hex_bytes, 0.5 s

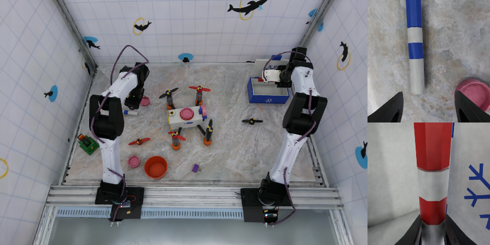R 450 840 715, 1 85 52, 3 -52 85, 20. L -268 874 602, -31 94 10, 20 -4 98, 50. Camera 950, -2 87 49, 100 2 0

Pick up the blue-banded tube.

800800800800800800FFF7F87F67F87F48017FF73A
